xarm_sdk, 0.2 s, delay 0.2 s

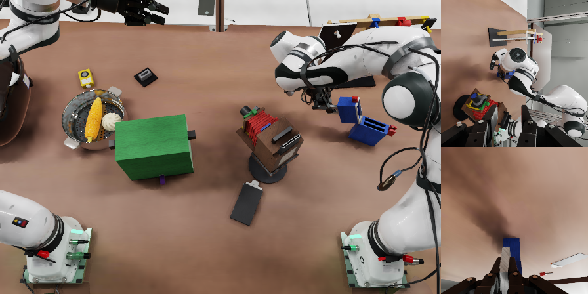R 478 -425 107, -31 -65 -69, 91 -42 -1, 11. L 517 158 502, 0 -91 -42, 1 -42 91, 33. Camera -151 -7 1105, 42 0 -91, 2 -100 1
right.set_servo_cartesian([478.0, -425.3, 107.0, -179.0, 46.3, 65.8])
right.set_gripper_position(105)
left.set_servo_cartesian([517.5, 157.8, 502.1, 114.7, 0.2, 0.4])
left.set_gripper_position(317)

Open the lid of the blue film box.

right.set_servo_cartesian([490.1, -430.2, 91.5, -179.7, 54.1, 66.7])
right.set_gripper_position(0)
left.set_servo_cartesian([517.4, 157.8, 502.2, 114.7, 0.1, 0.4])
left.set_gripper_position(320)
